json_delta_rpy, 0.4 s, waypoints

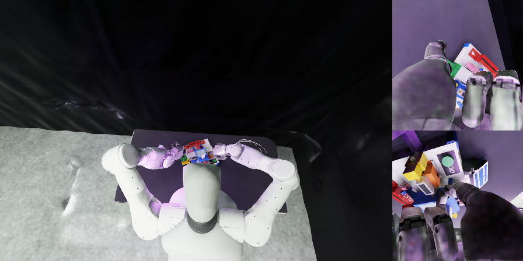R 458 -84 130, 6 13 -99, -58 -80 -14, 0, tips -33 -91 190, -30 -95 189, -18 -75 99, 1 -78 91, 19 -87 80. L 463 192 175, 66 31 -69, 42 -91 0, 81, tips -55 52 200, -56 146 200, -17 75 101, 3 76 93, 21 82 84. Camera -86 36 1324, 53 2 -85, 8 -100 2

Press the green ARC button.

{"right": {"position": {"x": 0.0, "y": -0.2, "z": -14.0}, "rotation": {"roll": 0.0, "pitch": -0.1, "yaw": 0.0}}, "left": {"position": {"x": -0.2, "y": -0.1, "z": -0.1}, "rotation": {"roll": 0.0, "pitch": -0.1, "yaw": 0.0}, "grip": 0.87, "thumb": {"thumb_x": 0.1, "thumb_y": 0.5, "thumb_z": 0.1}, "index": {"index_x": 0.4, "index_y": -0.9, "index_z": 0.1}}}
